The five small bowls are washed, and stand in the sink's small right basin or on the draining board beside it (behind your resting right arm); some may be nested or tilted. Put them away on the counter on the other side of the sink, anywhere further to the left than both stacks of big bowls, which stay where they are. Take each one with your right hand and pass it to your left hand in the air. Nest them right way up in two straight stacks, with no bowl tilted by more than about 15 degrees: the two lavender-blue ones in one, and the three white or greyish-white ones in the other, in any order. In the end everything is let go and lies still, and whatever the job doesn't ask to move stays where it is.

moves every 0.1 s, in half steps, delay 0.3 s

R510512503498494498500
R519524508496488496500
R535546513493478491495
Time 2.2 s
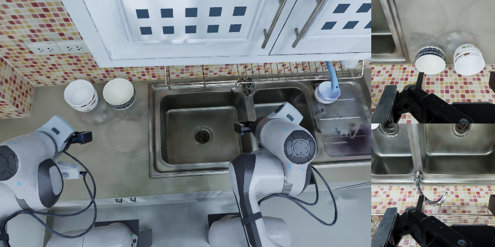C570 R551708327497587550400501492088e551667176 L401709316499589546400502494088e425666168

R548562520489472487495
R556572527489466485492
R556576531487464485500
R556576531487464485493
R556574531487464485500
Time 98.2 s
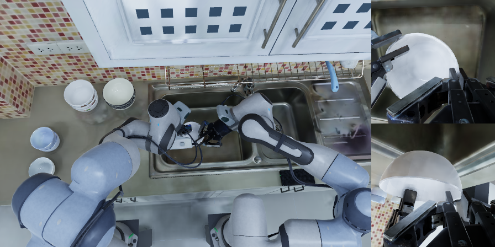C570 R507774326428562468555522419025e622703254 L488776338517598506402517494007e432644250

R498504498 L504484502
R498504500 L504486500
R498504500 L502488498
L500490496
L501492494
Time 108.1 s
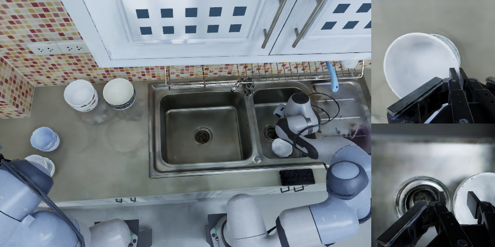C570 R630832356516598486507484402037e618702267 L319776298521598500402521493007e396648254

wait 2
R492510495498500500500 L494508505498500500493
R483518492496500500500 L489516511496502498493
R475532486494500499500 L488530517494502496493
R469544481492500499500 L486546521492502495493
R477556486492502499500 L484562519490502495493
R483564492494504499500 L483572517490502497493
R490566499 L481570512492502497493
R498564504 L479562510
R503554510 L479550506
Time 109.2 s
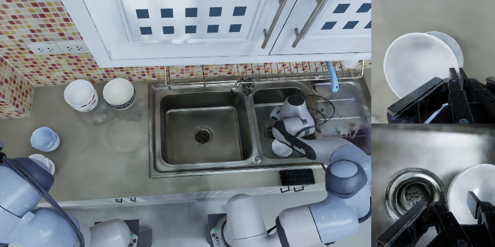C570 R626836353516597482510480402037e618703268 L320779299522598499403522493007e395649256

R505544514502506498500 L479540506
R506534521504506498500 L479530506
R504526522504506498500 L479526506
R504524522504506498464 L479524506498502500525
R504522522504506498464 L481524506498502500525
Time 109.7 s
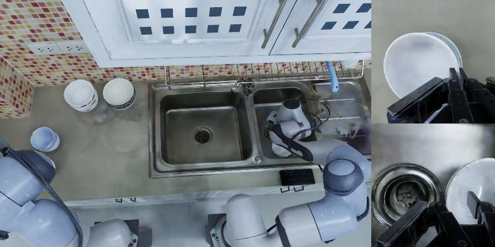C570 R625843350516597480510478403037e618706270 L320785299523597496403522493007e393652261

R504522520504506498465 L481524506498500500525
R503522516502504500481 L484524505498500500513
R501518510502502500493 L488520503
R499518506502502502493 L492514501
R498518502502502502493 L496506502
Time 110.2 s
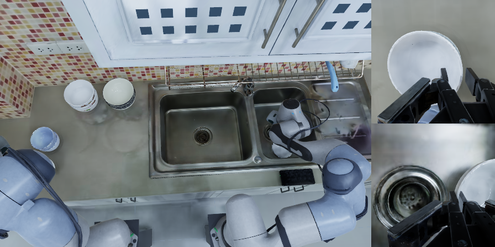C570 R626844352517597481509479403007e618707270 L319786300523597497403522493031e393653262

R496518502
R496518500 L502494500
R496518500 L504492498
R496518500 L504492498
R496500500 L506476495
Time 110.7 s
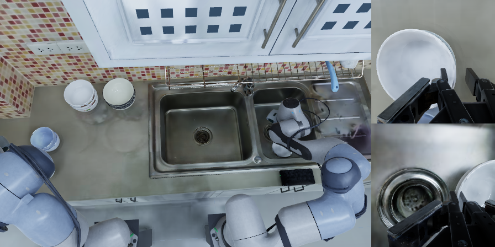C570 R626844353517597481508479402007e618708271 L317789300523597495403522493032e391655265

R494480497 L509460493
R492456503504504502493 L510434495
R487432507508506505493 L515410493
R483404507514508505493 L541406493
R480384500520512506493 L567412496
R475376488520514506493e507414420 L584426499
R468372471518514506493e503406414 L604448499
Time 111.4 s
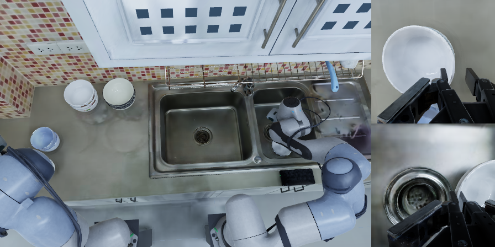C570 R626841355516597484506482402007e618707270 L316783302522597497403522495032e392653261

R461374465515516507493 L615462496
R457380462513516507493 L615470494496498498500
R453384458509516507493 L615476496
R454384456505518506493 L615480498
R452388454504518504493 L610482499
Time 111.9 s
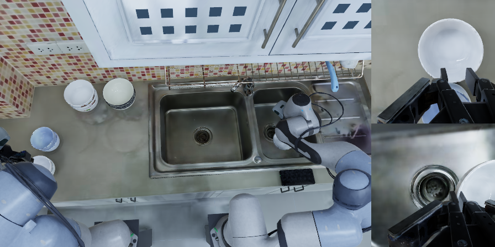C570 R624823360513599497497498400007e619698260 L329773305523597497403523495032e399646251

R450390446502518504493 L610484501500496502500
R449394437502518504493 L610486501
R450402431500518504493 L606486499
R445410421498520504493 L608488499
R437416414496522506493 L608488501
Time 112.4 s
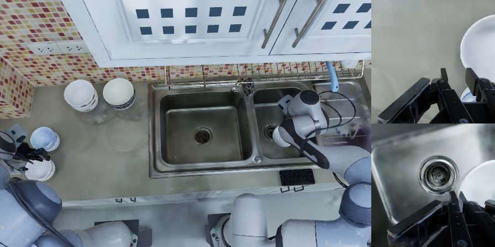C570 R619805359509599504484505401007e618687250 L347770307525597497403525495032e405642241

R433426412494522505493e452422430 L604488501
R421436413492524503493 L604488501
R411446412488526503493 L604488499500498504500
R407456416486526503493 L602488499
R401468419484528503493 L602488499
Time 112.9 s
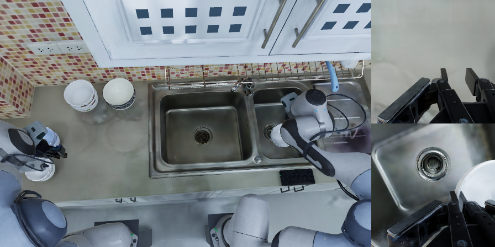C570 R612788353506600507470509405007e613677240 L365770310526597497403526494032e410641233

R396478423482528502493 L604490499502496502500
R396486425482528502493 L602490501
R394492429480528502493 L604490501
R394496431480530502493 L606490503
R398498431480528502493 L606490505504494500500
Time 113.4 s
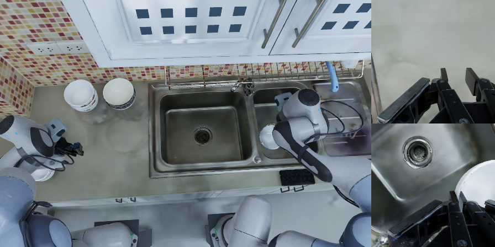C570 R597780347503600505453506412007e608669234 L382769313525597496403525495032e413640227

R397502433480528502493 L608490505504494500500
R397506435480528502493 L608490505504494500500
R399508437480528500493 L606490503
R395510439480528500493 L604488503
R395510441480528500493 L604490503
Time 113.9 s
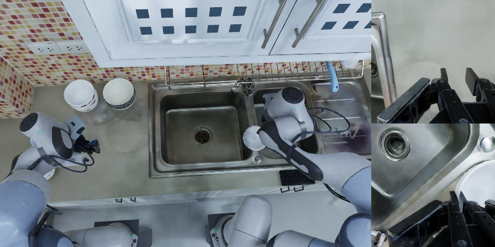C570 R579777343499600500437500423007e604665236 L400769315525597497403525495032e415640222

R396510443480528500493 L602490501
R396512445480528500493 L602490501
R398514447480528500493 L602490501
R400514447480528500493 L600490501502496498500
R400514449482528500493 L600490501
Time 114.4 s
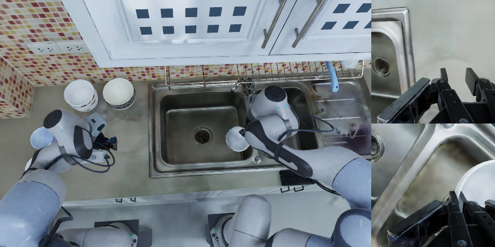C570 R560775339495600495423493436007e601662240 L418768319525597498403525495032e417640221

R400514449482530500493 L600492501502494498500
R402516449482528500493 L596494502502494500500
R402518449482528498493 L598494504502494500500
R402518451482530498493 L598496504
R406518452484530499493 L596498506
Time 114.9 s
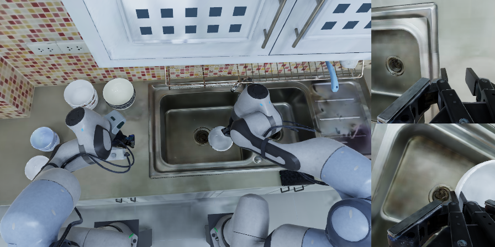C570 R542774337490599490413486452007e597659247 L436767321526596499404526496032e418640221

R408518452484530499493 L597500510
R410518452484530499493 L597502514
R414518452482528498493e429462528 L595504518
R439518457484520497493e436466519 L571508514496496500500
R453520460486518495493 L563510513496494500500
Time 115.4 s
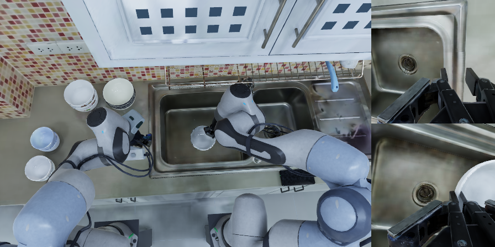C570 R523774335484598487407481469007e591656254 L453765322527596501404527496032e420640221

R463520465488516495493 L553510513496494500500
R465520465488516497493 L551508510498494500500
R467518465488514497493 L549506510
R475520466490512497493 L542506508
R481520468490512497493 L538506505
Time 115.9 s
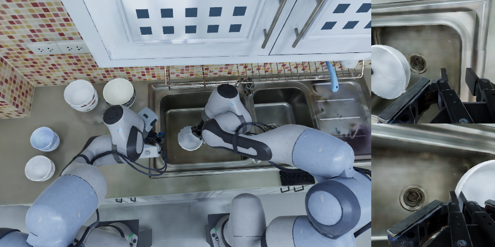C570 R510774333481597485404478482007e585654258 L464765324527596501404527496032e422640225

R485520469490510497493 L534506505496496500500
R487522469490510497493 L534506505496496500500
R485522469490510495493 L534506505496494500500
R485522469490510495493 L534506503496494500500
R489522469490508495493 L530508503496494500500
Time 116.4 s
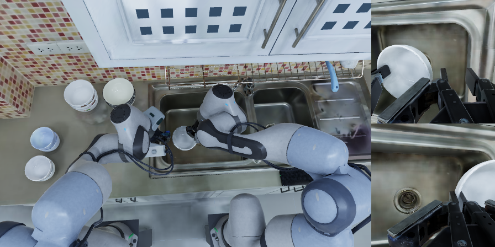C570 R505773332479597485404477487007e583653260 L470765325527596502404527496032e423640228

R496522472490506495493 L524508502
R502522472492504495493 L518508502
R506522474492504495493 L516508501
R506520474492504495493 L514506499
R506520474492504495493 L512506499
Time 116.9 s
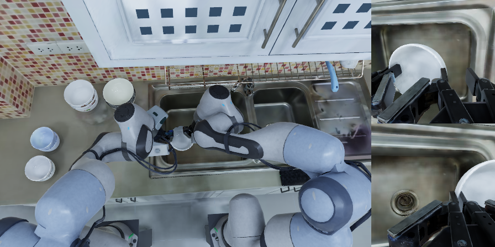C570 R502773331478596484403477490007e581652261 L473765326527596501404527496032e424640229

R506520476494502496493 L508504501
R504516480 L504502502
R503510488
R500504496
hold
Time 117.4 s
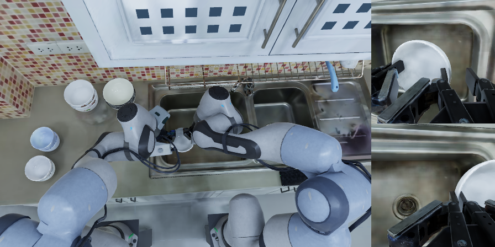C570 R502775329479596482403478493007e580651261 L475765326527596500404527493032e424640231

R496496502
R496496500
R498496500
R498496500
R498496500
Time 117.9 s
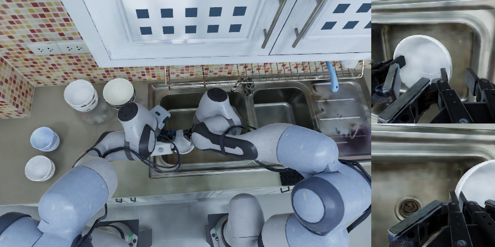C570 R503777328481596482402479493007e577650261 L475766326527596500404527493032e424640231

R498496500
R498496500
R498496500
R498496500
R498496500
R498496500
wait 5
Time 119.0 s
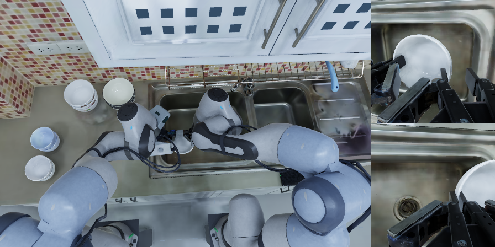C570 R502776328480596482403478493007e578651261 L475766326527596500404527493032e424640231

hold
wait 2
L500504498500502504500
R500500498 L502508500497504508500
L508516501495504512500
L516526503493502513500
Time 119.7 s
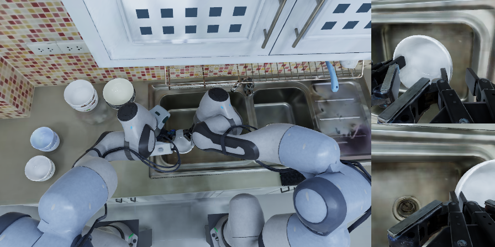C570 R502776328479596482403478493007e579651260 L475766326527596500404527493032e424640231

L524540502491502511500
L530554503491502507500
L528556504494500505500
L525552508
L521540508
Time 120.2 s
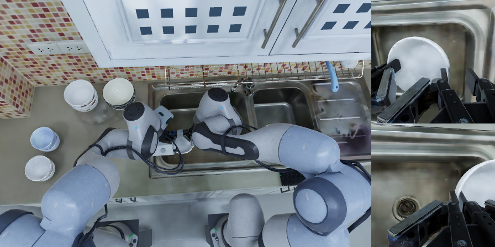C570 R502776328479596482403478493007e579651260 L474768326521598499402521495032e425640233

L519530508
L517520508498498500469
L516514505498498500469
L514510505498498500469
R504502502 L508512503498498500486
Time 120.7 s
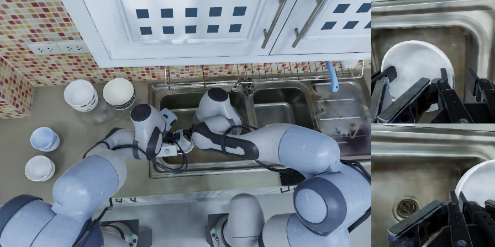C570 R502776328480596481403478493007e579651260 L476774326519598497402519495031e427641239

R504502502 L504514502498498500490
R504502502 L504514502498500500490
R504502502 L504514502498500500490
R504502502 L504514502
L504514502
L502512502
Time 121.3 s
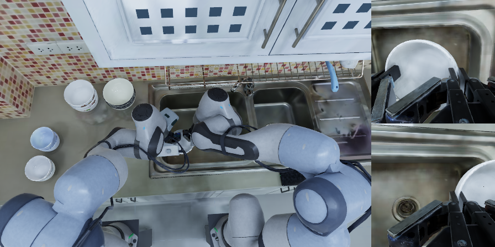C570 R502776328480596481403478492007e578651260 L478774326519598497402519495010e428641240

L500510500
R498500502500500500525 L498508500
R498500502500500500525 L498508498
R498500502500500500525 L498508498
R498500502500500500513 L500504500500500500493
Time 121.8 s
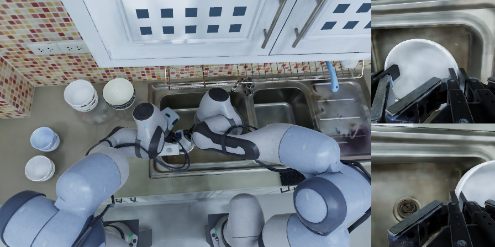C570 R502776328479596481403478493007e579651260 L478775327519598497402519495010e428641241

L502494502502500500493
L502486502502500498493
L502486502
L502486502
L500488500
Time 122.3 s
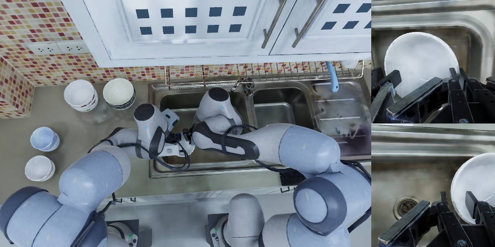C570 R502776328479596481403478493032e579651260 L478777326519598496402519495007e429642243

L500490496
L499492494
R502486502 L499500494
R506472503 L499510492
R510448505 L501520492
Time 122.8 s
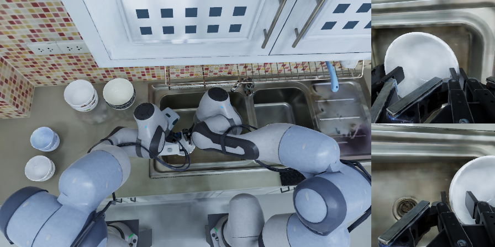C570 R502776328479596481403478493032e579651260 L478777327519598497402519495007e429642243

R514426505 L501528492
R540430505 L475522490
R564440503 L451518488
R570458500 L439512487
R578472499 L421502485
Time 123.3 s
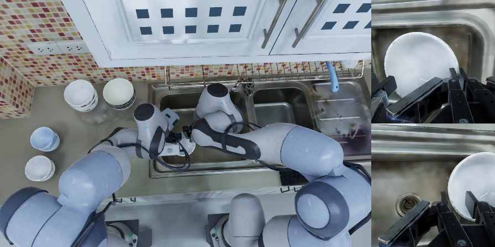C570 R503770330482597482402480492032e579651258 L478777327519598497402519494007e429642243

R583482497502496504500 L409494480
R585486497502494504500 L402488476
R568488498502494502500 L398484469
R554488497502494502500e527512464 L398482467
R540490497504494502500 L403482466502502498493
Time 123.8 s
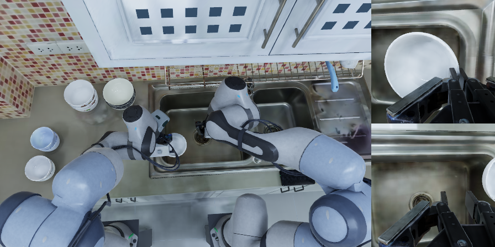C570 R517764331481596481402479495032e586652251 L467779326519598496402519494007e427641241

R526492496504494500500 L403484466
R516494495502494500500 L403486466
R511494493502494500500 L403486466
R509494493502494500500 L401486465
R508494495502494500500 L398486467
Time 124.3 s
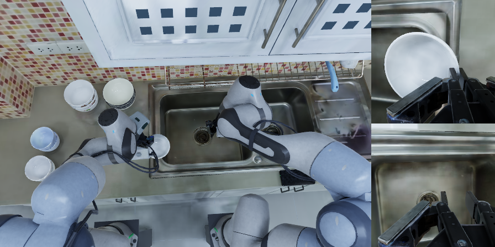C570 R525763332479596481403478496032e590654246 L449777323520598498402519493007e423640232

R508494495 L400486467
R506496495 L400486467
R504496496 L400486467
R502498496 L402486468
R500502496 L402486468
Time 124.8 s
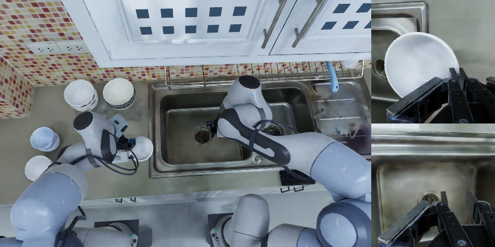C570 R526763332480596481402479494032e590654246 L430774320520598499402520493007e420640225

R498504496 L402486468
R496504496 L402486470
R496506496 L402486470500504500493
R498504496 L402486472
R498504498 L402484474
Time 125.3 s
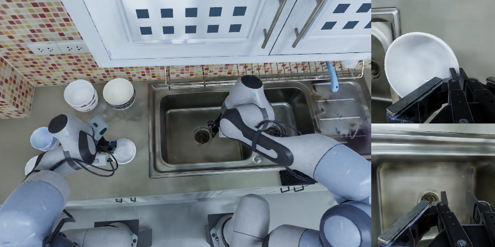C570 R527762332480596481403478493032e591655245 L412772316520598499402520493007e418640221

L402484476
L402484478
L402484478
L400486477
L397490479498504500493
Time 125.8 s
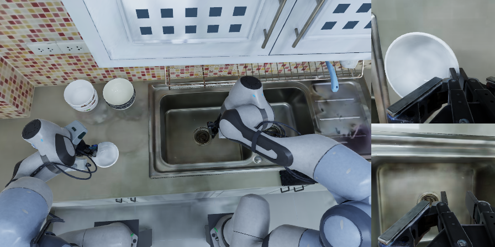C570 R526762331480596480403478492032e591655245 L394770312520598500402520493007e417640219

L395494479
L391498479496504502493
L389502478492504501493
L389506478492504501493
L387508480490504501493
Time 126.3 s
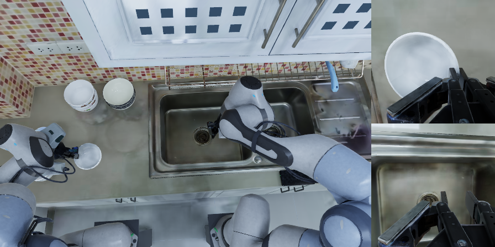C570 R526762331480596481403478492032e591655245 L378766309521598503402521493007e415640218

L383510478490506501493
L383512478490506501493
L383512478490506501493
L383514478490504501493
L387514480490504501493
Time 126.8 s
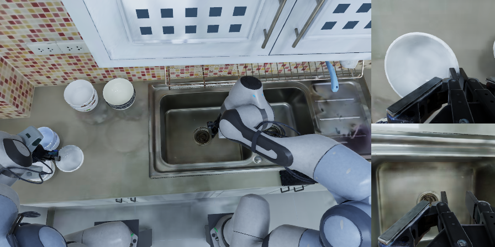C570 R526762331480596481403478492032e591655245 L360764305521598505403521493007e412640222

L387516482490504499493
L389518484492502497493
L393522487492502497493
L417522489492502499493
L426526492492504499493
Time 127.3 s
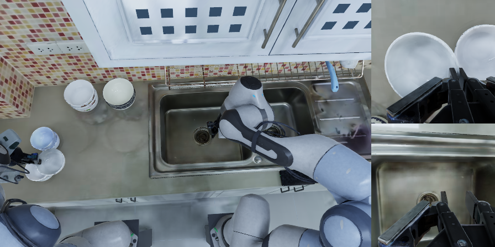C570 R526762331480596481403478492032e591655245 L342763302520598504402520493007e408641230

L436528493492504497493
L440526493494504497493
L443526489494502497493
L453524490494502497493
L460524493494502497493
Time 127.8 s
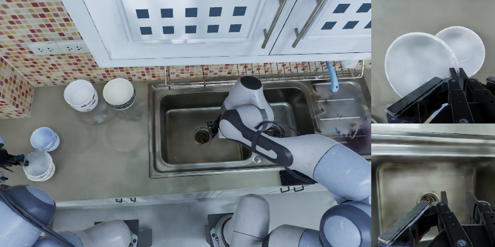C570 R526762331480596481403478493032e591655245 L329764300520598503402520493007e403642239

L464524493494504499493
L466524493494504499493
L466524493494502499493
L464524493494502497493
L465524491494502497493
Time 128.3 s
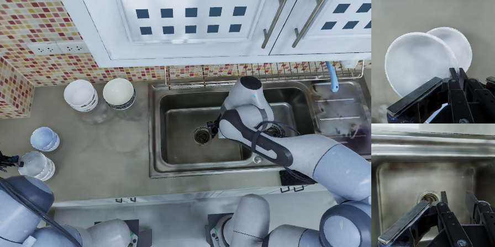C570 R526762331480596481403478493032e591655245 L323766300520598503402520493007e401644244

L471522491494504499493
L477520492494504499493
L482518494494502499493
L484516495494502499493
L484516495494502499493
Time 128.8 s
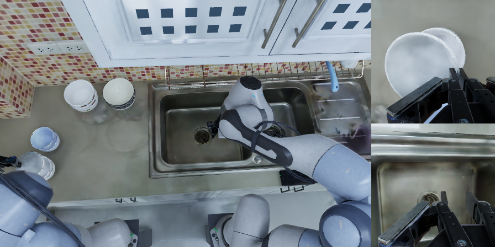C570 R526762331480596481403478493032e591654245 L320767299520598503402520493007e399645247

L484516495494502499493
L486514495
L490512497
L494506501
hold
L502498502
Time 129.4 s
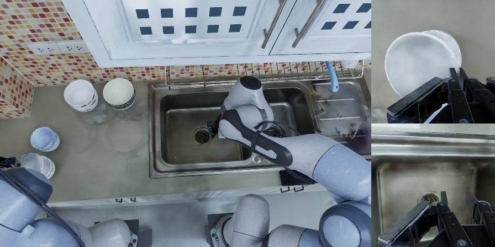C570 R526762331480596481403478493032e591654245 L319769298520598501402520493007e398646249

L504496500
L504496498
L504496498
L504496498
L504496498
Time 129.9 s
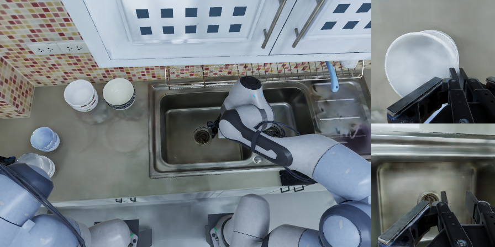C570 R526762331480596481403478493032e591654245 L318770299520598500402520494007e397647251

L504496500
L504496500
L504496500
L504496498
L504496498
L504496498
L504496498
L504498498
L504500498
L504502498
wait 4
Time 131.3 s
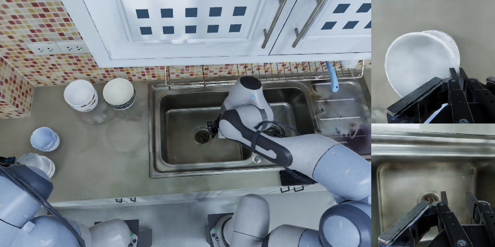C570 R526762331480596481403478493032e591654245 L318769299521598500402521494007e398646250

hold
L496510504498500498493
L493518507496502496493
L493534511495502494493
L491550515493502491493
L487564513493502493493
L481574510492502495493
L477568506494502497493
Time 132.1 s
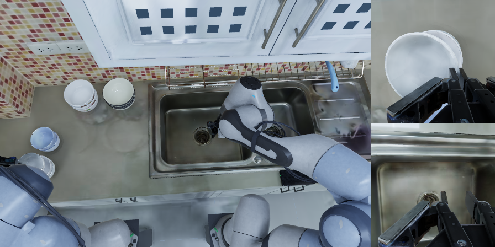C570 R526762331480596481403478493032e591654245 L320770299522598501403522494007e397647251

L475560506
L476548504
L477536506
L479528506
L479524506
